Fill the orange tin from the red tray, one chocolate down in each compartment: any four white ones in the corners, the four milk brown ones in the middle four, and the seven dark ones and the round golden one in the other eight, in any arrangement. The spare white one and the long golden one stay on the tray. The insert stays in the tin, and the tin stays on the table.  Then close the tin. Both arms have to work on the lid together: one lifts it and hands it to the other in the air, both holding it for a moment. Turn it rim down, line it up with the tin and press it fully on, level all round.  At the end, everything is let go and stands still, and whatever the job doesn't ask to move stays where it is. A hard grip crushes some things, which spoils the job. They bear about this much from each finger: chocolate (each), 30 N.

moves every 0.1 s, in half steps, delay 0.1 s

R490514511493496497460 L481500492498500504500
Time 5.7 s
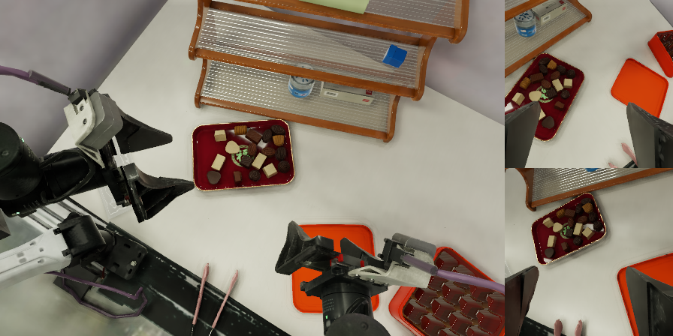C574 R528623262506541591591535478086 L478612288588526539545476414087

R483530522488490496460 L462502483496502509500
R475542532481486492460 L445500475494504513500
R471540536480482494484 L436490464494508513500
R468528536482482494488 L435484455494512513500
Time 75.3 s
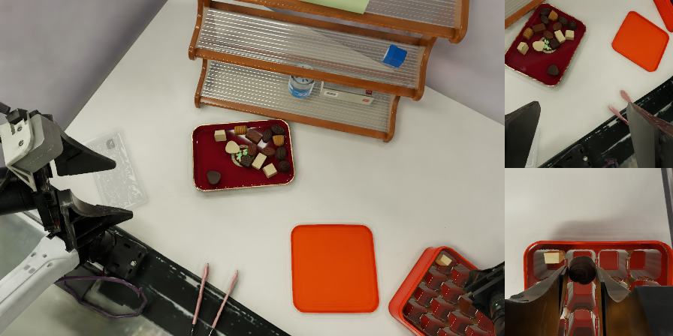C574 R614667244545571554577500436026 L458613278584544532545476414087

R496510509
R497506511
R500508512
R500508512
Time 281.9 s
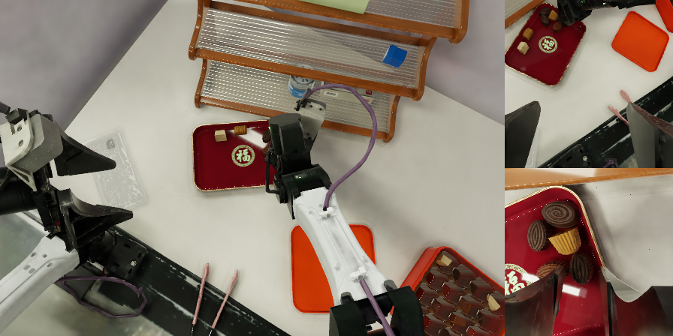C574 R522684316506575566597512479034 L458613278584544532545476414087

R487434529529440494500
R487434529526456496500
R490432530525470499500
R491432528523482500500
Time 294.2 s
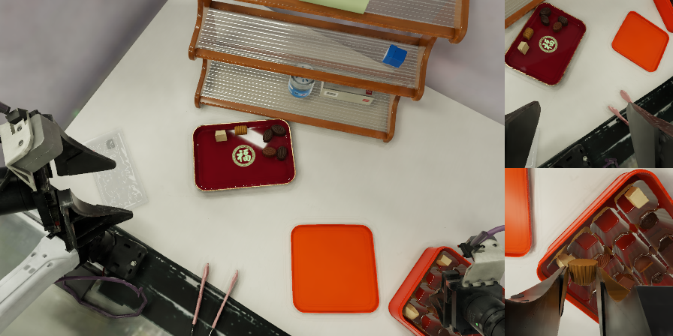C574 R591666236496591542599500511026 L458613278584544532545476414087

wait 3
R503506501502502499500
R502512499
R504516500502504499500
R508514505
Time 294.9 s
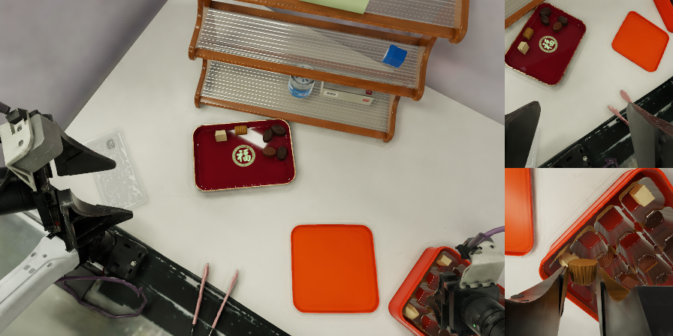C574 R590667235495591541599501511026 L458613278584544532545476414087

R511512510502504496500
R511512510
R510516508
R510520508
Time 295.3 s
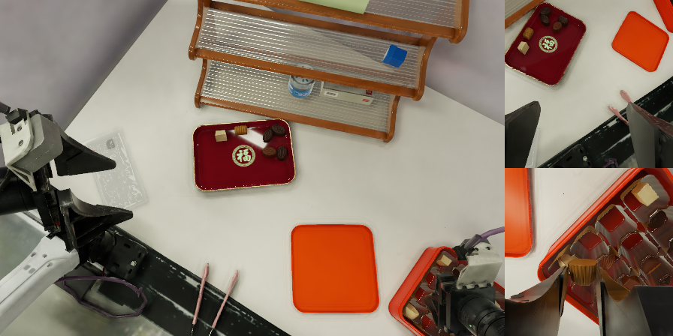C574 R590669235495591541599501511026 L458613278584544532545476414087

R509520507
R510520508
R510522508
R510522508
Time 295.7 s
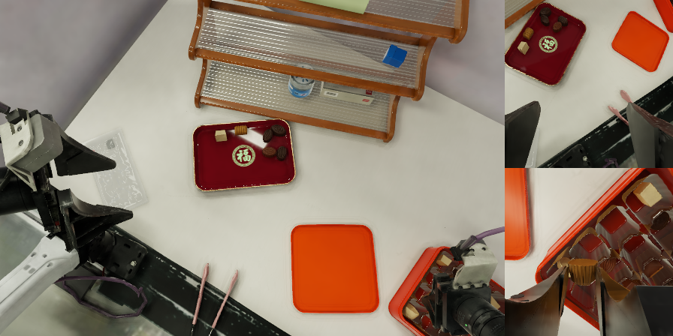C574 R590671235495591542599500511026 L458613278584544532545476414087

R510524508
R510524508
R510524508
R509526507
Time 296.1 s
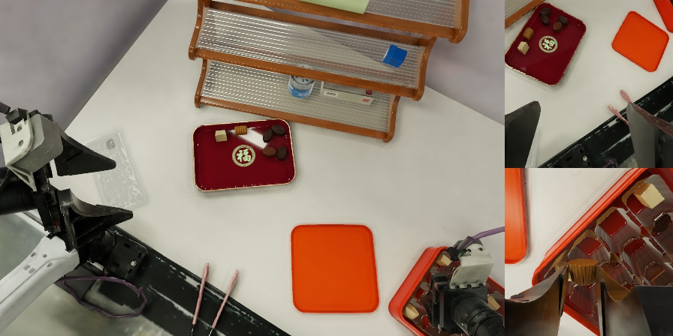C574 R590673235496591542599499511026 L458613278584544532545476414087

R509528507
R509526507
R509520507
R509514507
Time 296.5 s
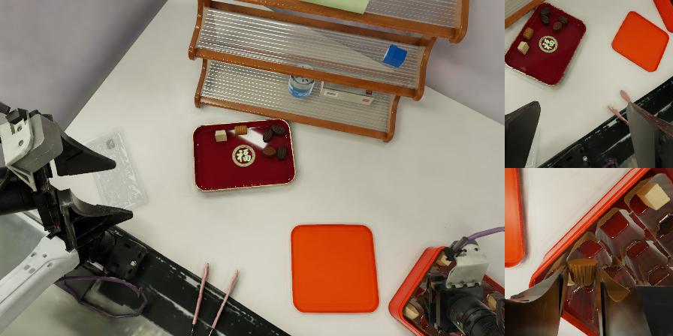C574 R590676235496591542599500511026 L458613278584544532545476414087

R509510507
R509510507
R508512505
R507510503
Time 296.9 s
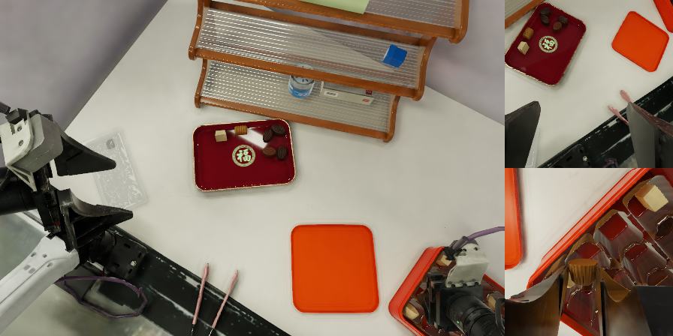C574 R591677235496590542599499511026 L458613278584544532545476414087

R504506502500502500514
R503502501499502498505
hold
R501500497499500498495
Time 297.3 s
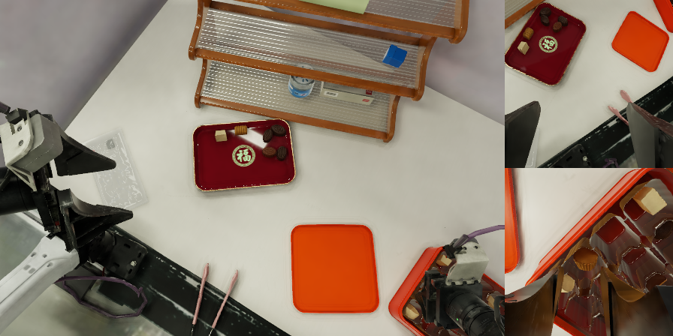C574 R591677236496590543600499510034 L458613278584544532545476414087

hold
hold
hold
hold
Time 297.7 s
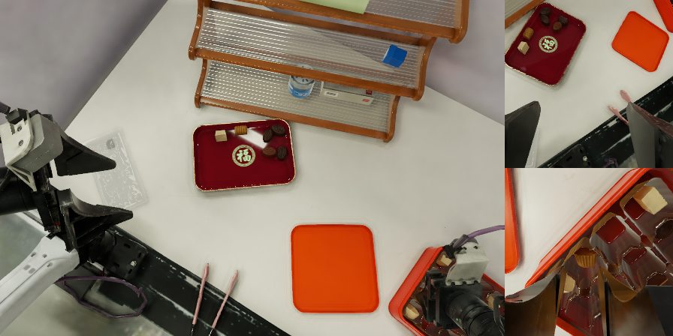C574 R591678236497591542600499509031 L458613278584544532545476414087

hold
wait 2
R500488500
R498478501
R498466501
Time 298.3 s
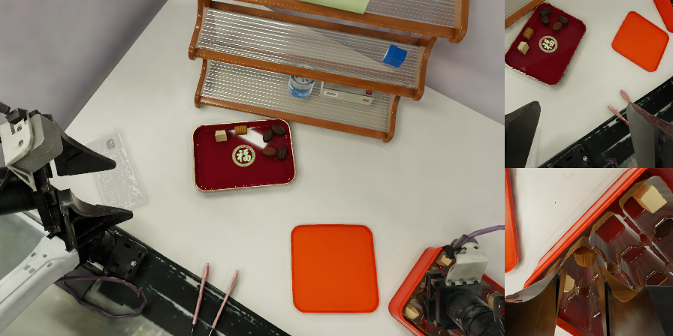C574 R592678236497591542600499509031 L458613278584544532545476414087

R501454502
R504434507
R504418514505500497500
R489420525505500497500
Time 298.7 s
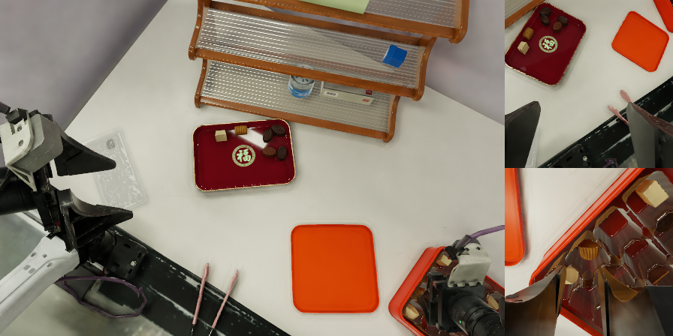C574 R591674235496591541600500509031 L458613278584544532545476414087

R474430534504502500500
R457444545505504501500
R453450549505506501500
R454452556507510500500
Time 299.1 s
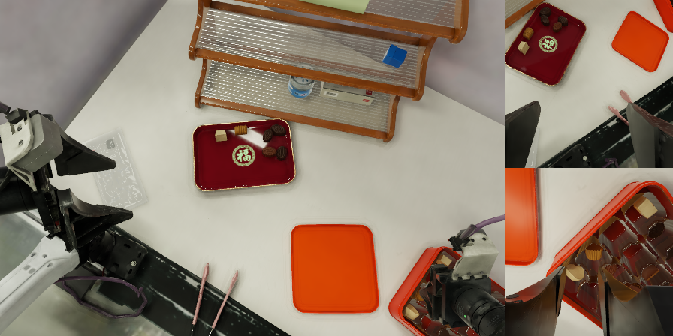C574 R587667239496591542599500510031 L458613278584544532545476414087

R457452561511514498500
R453458570513516499500
R451464578517520497500
R452468587521522497507
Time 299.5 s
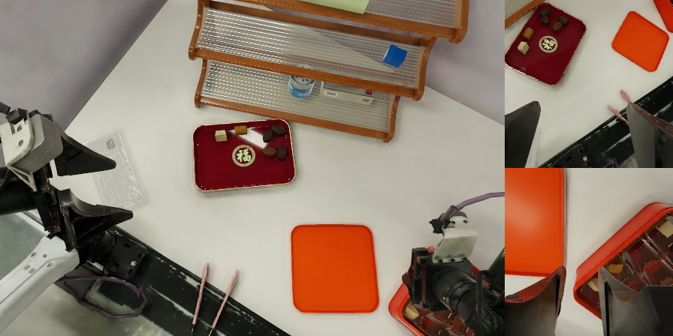C574 R578664246496591542600501508031 L458613278584544532545476414087

R453468593523524496507
R455472595524524497506
R453476596522524498500
R451480597522524498500
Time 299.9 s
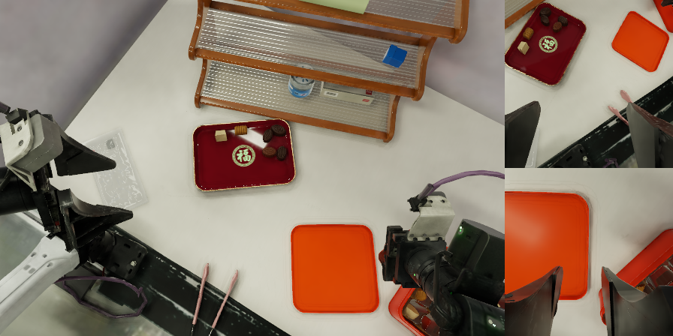C574 R569663256499588548600500503038 L458613278584544532545476414087

R452482599521526499500
R452478603524526497500
R453474608526526496500
R453474608526524496500
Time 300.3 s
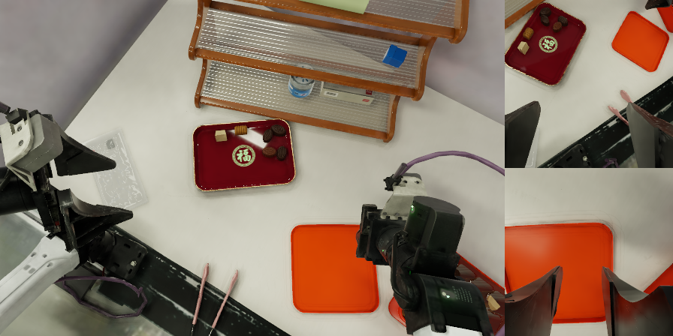C574 R558665267503586551600500495038 L458613278584544532545476414087

R450474607527524498500
R450474607527524498500
R447474606527524498500
R447474606527524498500
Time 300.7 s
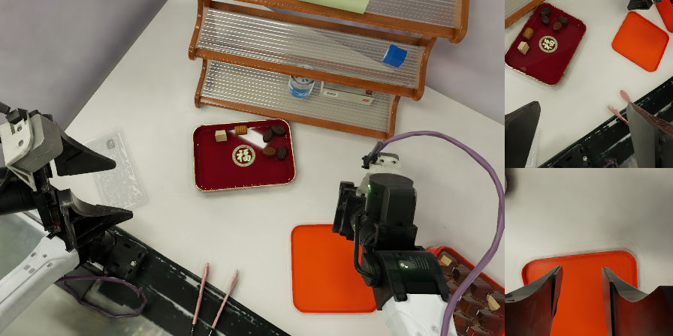C574 R550666277507583555599499489038 L458613278584544532545476414087

R446476605527522498500
R449478601524522497500
R449478598524522497500
R450478595524522497500
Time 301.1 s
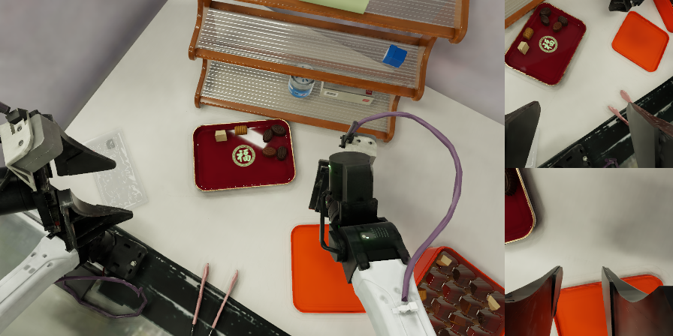C574 R542667288512580558598499482038 L458613278584544532545476414087

R450478591524520497500
R452478587524520497500
R451480585522518498500
R452480583522518498500
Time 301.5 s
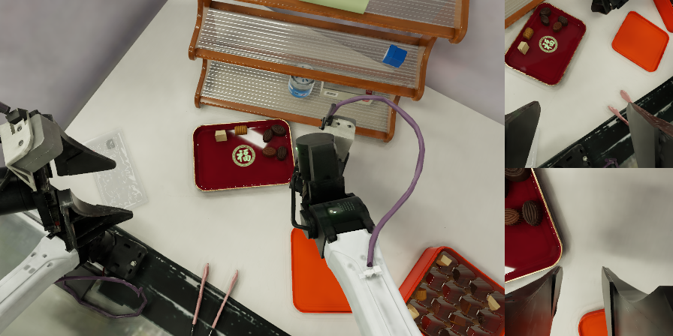C574 R534669298517577561597498476038 L458613278584544532545476414087

R452480583522518498500
R451482578522518498500
R450482577521518497500
R453484573520516498500
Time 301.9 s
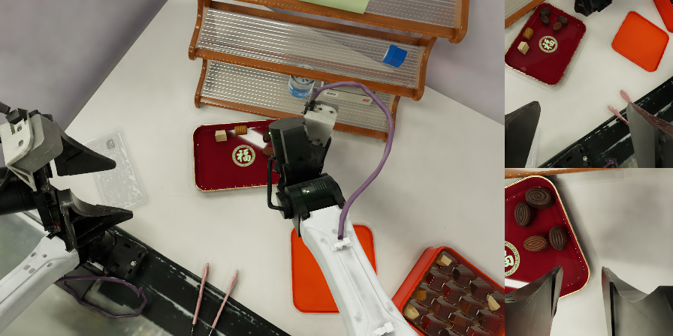C574 R527670307520574564596499471038 L458613278584544532545476414087

R453484570518516499500
R460492561515516498500
R462498558512516497500
R464504549511514496500
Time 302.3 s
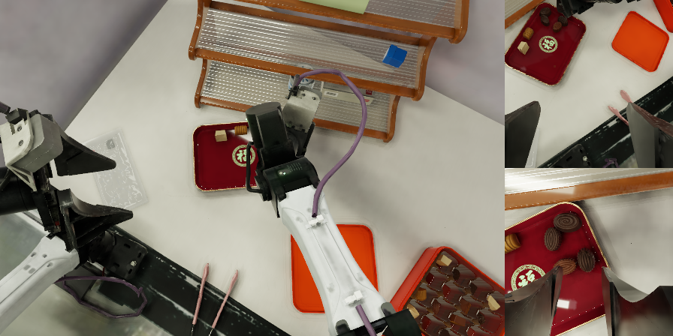C574 R520670316523570567594500467038 L458613278584544532545476414087

R467508543510510497500
R474508534510510497500
R482498525508508498500
R487494524508508498500
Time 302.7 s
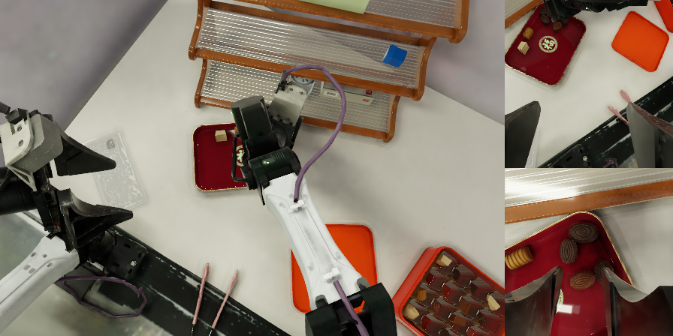C574 R515675322526569567593500464038 L458613278584544532545476414087

R486492523508506498500
R484494524508506498500
R483498522508504498500
R483502522508504498500
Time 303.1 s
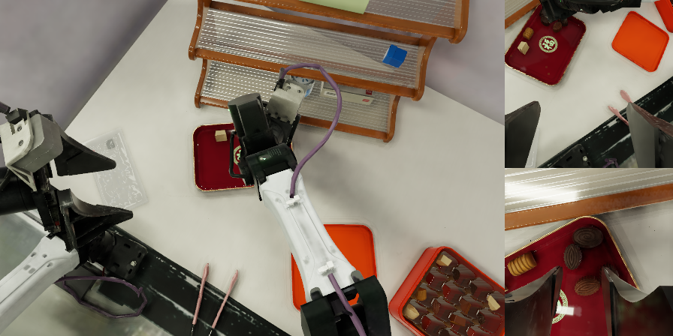C574 R515676323527569567593500463038 L458613278584544532545476414087

R481500523508504498500
R482494525509504499500
R485488521511504498500
R489484516509506499500
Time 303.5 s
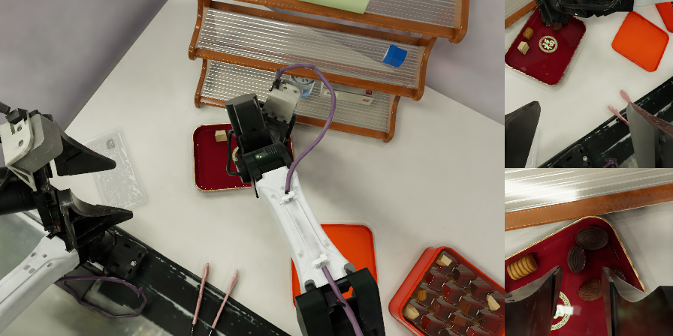C574 R514678324527570567593500463038 L458613278584544532545476414087

R489482516511506498500
R489482516509504499500
R490482515508504498500
R489486513508504498500
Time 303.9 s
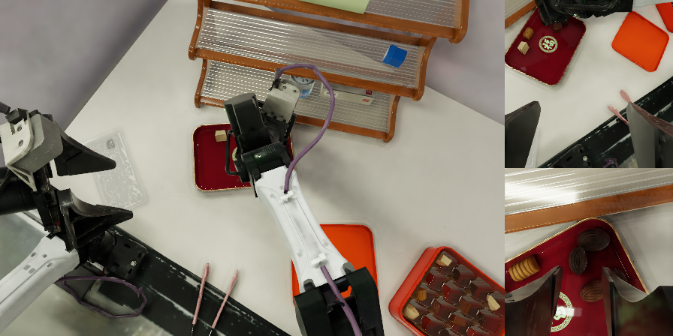C574 R513678325527569567593500462038 L458613278584544532545476414087

R495492508505502497500
hold
R503502501
R504502500
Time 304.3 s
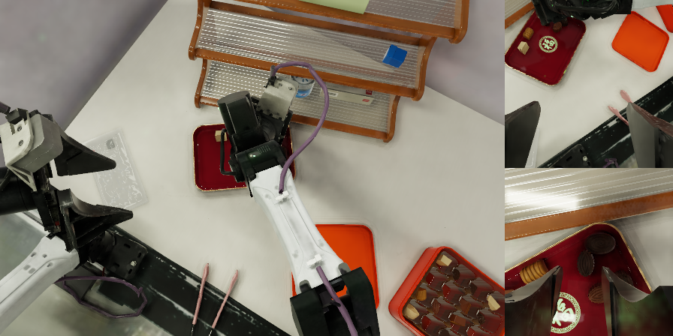C574 R512676326529566569592500461038 L458613278584544532545476414087

hold
hold
R502512503500496500495
R503522505500494500495
R504532507498494501500
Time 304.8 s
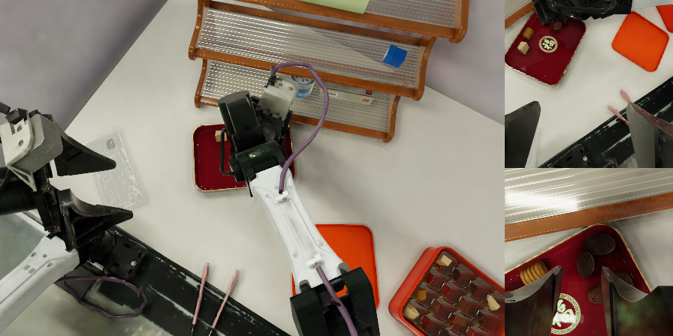C574 R512676327529565570592501461034 L458613278584544532545476414087

R509544504496494500500
R509542499495496499500
R505544497494494501500
R505538497496494500500
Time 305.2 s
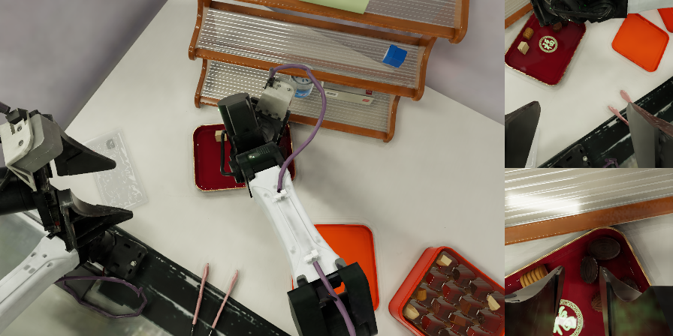C574 R511679328528565571593501462034 L458613278584544532545476414087

R504536500496496500500
R504538500494496501500
R506538499494496501500
R506534499494496501500
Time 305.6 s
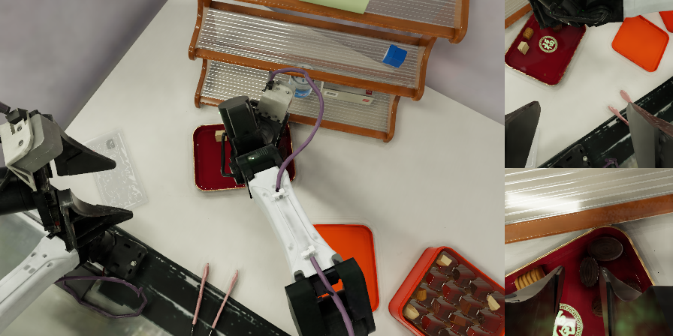C574 R511682328528565571593500462034 L458613278584544532545476414087

R506528499497496502500
R506524499497496502500
R507522496497496502500
R509522495494496501500
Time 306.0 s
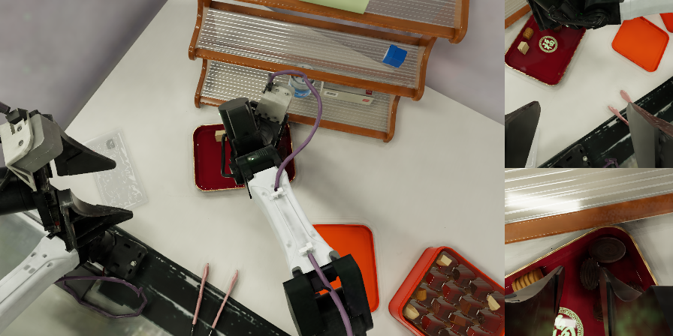C574 R511684328528564571593501462034 L458613278584544532545476414087

R509522495494496501500
R509520495494496501500
R509520495494496501500
R508520493494496501500
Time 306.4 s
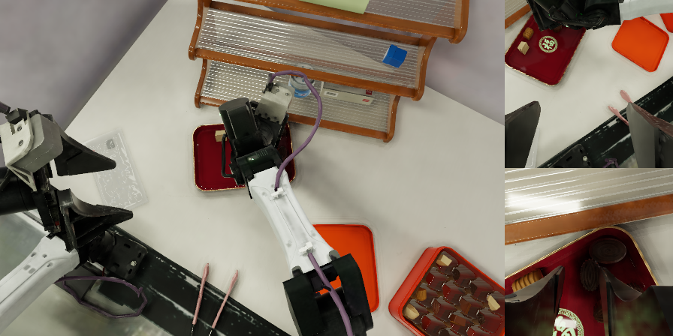C574 R511684329528564571593501462034 L458613278584544532545476414087

R503516493494496501500
R498508497
R496500500
R496498500
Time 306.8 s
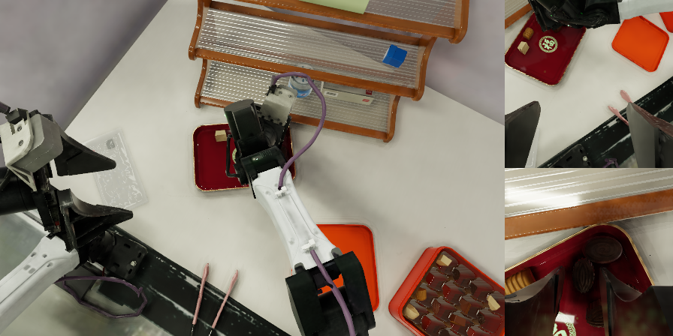C574 R513687328527567570593501464034 L458613278584544532545476414087

hold
R498496501
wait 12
R500498500502500499482
R500496500502500499482
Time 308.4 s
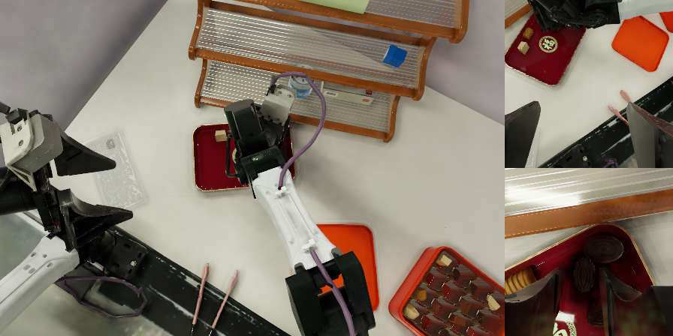C574 R512687328526567570593501464031 L458613278584544532545476414087

R501496502502500499487
R503498501502502499495
R503498501502502499495
R503498501502500499495
R503498501502502499505
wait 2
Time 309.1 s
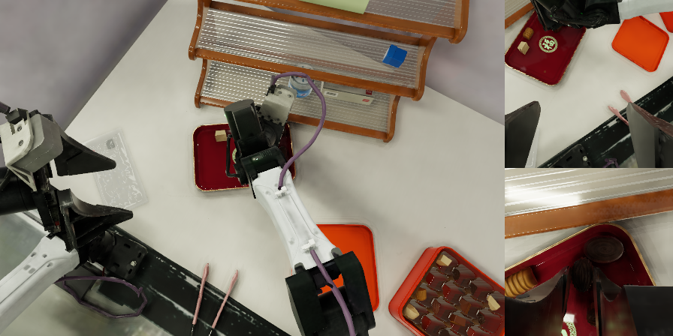C574 R512687328526567570593501464021 L458613278584544532545476414087

hold
hold
hold
hold
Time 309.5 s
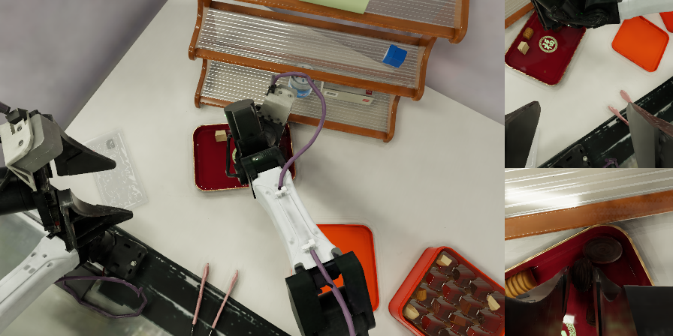C574 R513687328527566570593501464021 L458613278584544532545476414087

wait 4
R496492498
R492482495
R490470495498498501500
R487458494
R487438494
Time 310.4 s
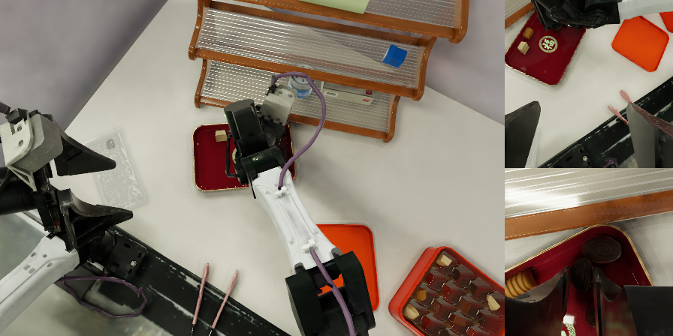C574 R513687328527567569593500463021 L458613278584544532545476414087

R486416499
R489394497
R494374494505498504500
R505378481505498504500
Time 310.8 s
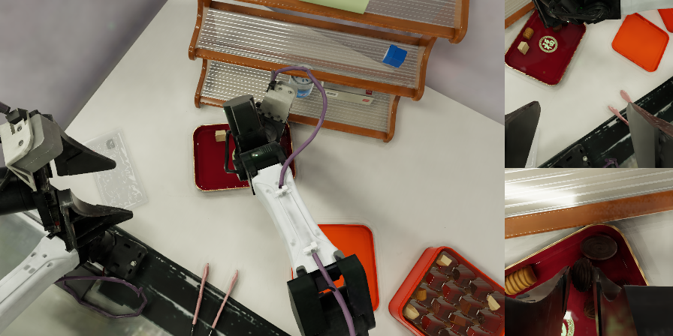C574 R513683327528568568593498463021 L458613278584544532545476414087

R514380473505498504500
R522394463503496505500
R529418455500494504500
R533446445495492503500
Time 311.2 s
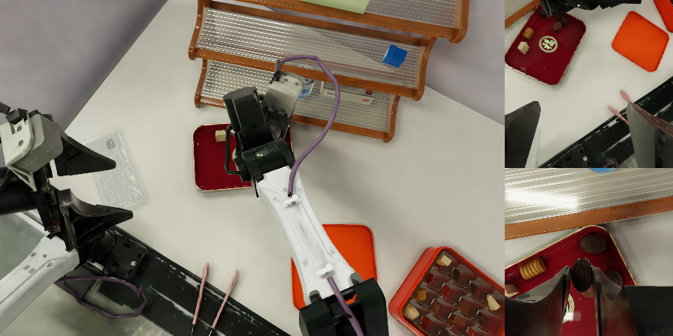C574 R514670324527567570593500463021 L458613278584544532545476414087

R535462446492490502500
R534470447491488505500
R531468446492486507500
R529468447495486508500
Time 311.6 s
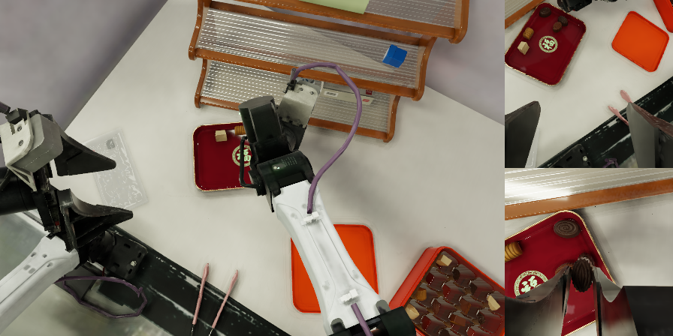C574 R521667316528570566593497464021 L458613278584544532545476414087

R527468449496484509500
R528470450497484511500
R529474447497482511500
R531476446496482509500
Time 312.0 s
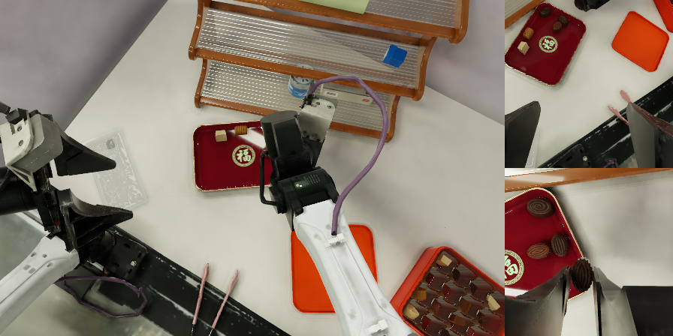C574 R529667306525574563594496468021 L458613278584544532545476414087

R530476445496480509500
R530476445496480509500
R530478442495480510500
R532482441495480510500
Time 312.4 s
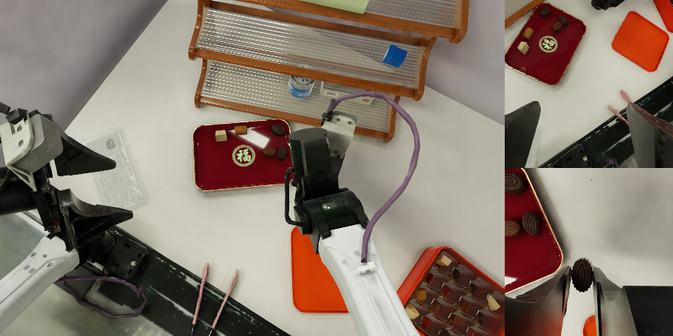C574 R536667297522576561596496471021 L458613278584544532545476414087

R533484438495480510500
R534488433492478510500
R535488430492478510500
R535486430492478510500
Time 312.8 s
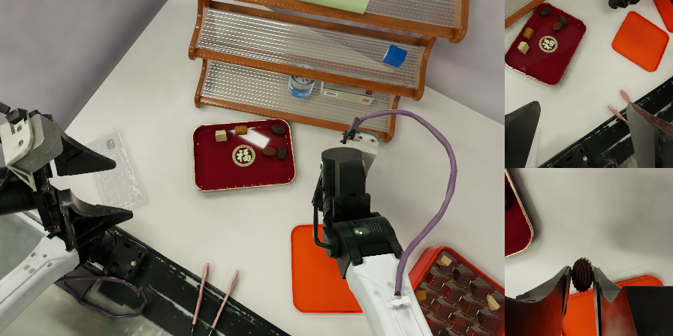C574 R544666288518579558597496475021 L458613278584544532545476414087

R535490426489478509500
R534494421488476507500
R533498419486476508500
R534500417485476509500
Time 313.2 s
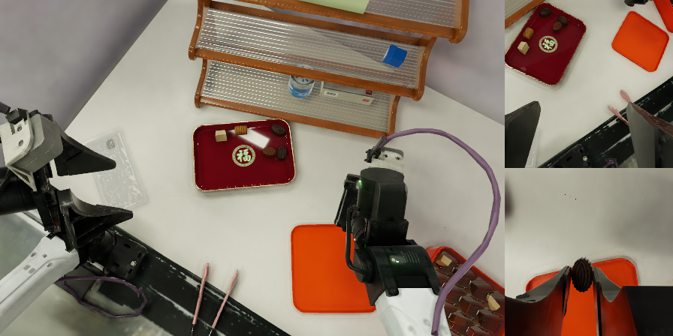C574 R553665278515581557598497480021 L458613278584544532545476414087

R534500417485476509500
R531500416485476509500
R530500414484474508500
R527500414485474509500
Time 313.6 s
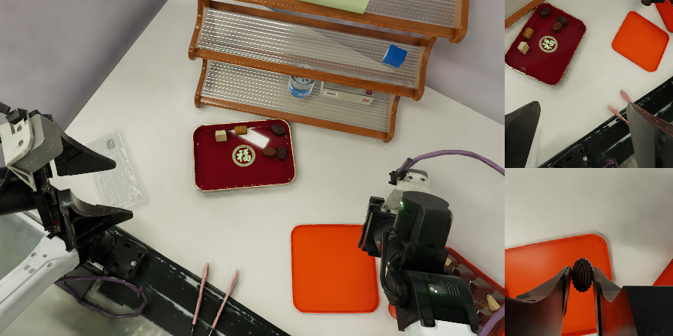C574 R563665267512584552599496484021 L458613278584544532545476414087

R528502415485474509500
R527502414485474509500
R527502414485474509500
R525502413485474509500
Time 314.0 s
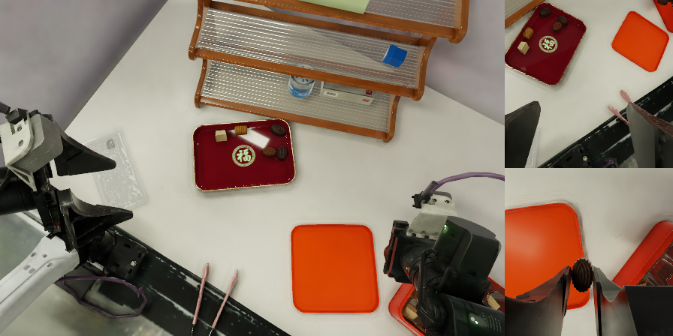C574 R573664255511588547599494488021 L458613278584544532545476414087

R523502414486472511500
R521504415486472511500
R519504416487472513500
R518504417487472513500
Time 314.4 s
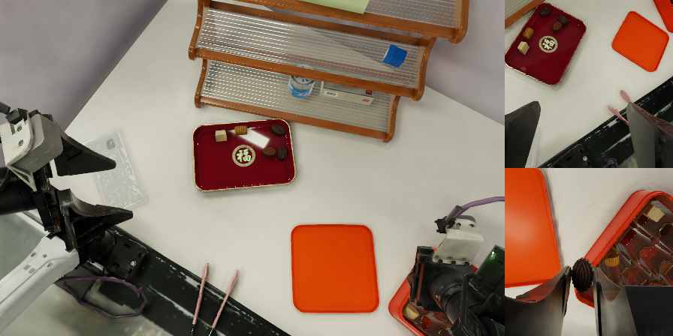C574 R582664243509591541599493493021 L458613278584544532545476414087

R515502421489472513500
R499498444494476513500
R497496455497476514500
R493492465498478513500
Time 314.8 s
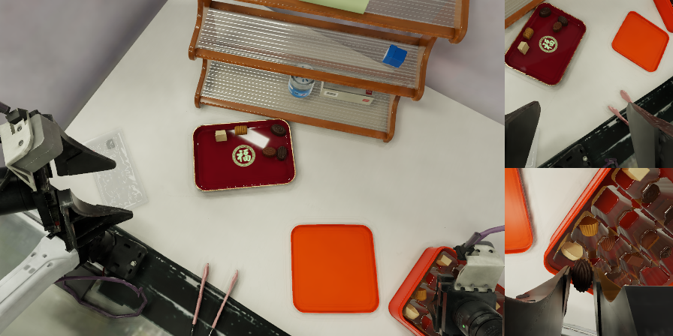C574 R589665231507594535600493498021 L458613278584544532545476414087

R497490467499480514500
R498490473501484513500
R494492483503484512500
R491496493504486511500
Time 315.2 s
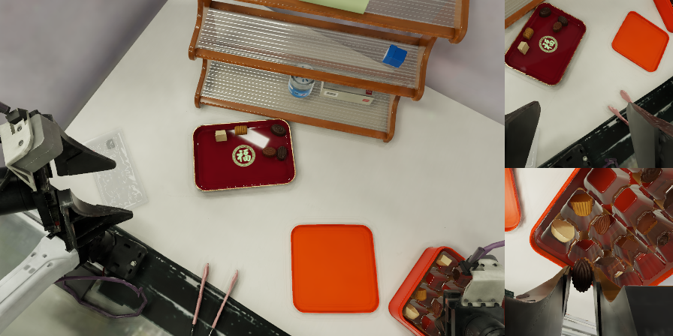C574 R592666225505595531600494503021 L458613278584544532545476414087

R491498496506488513500
R490500499506490513500
R487502498507490515500
R487504498505490516500
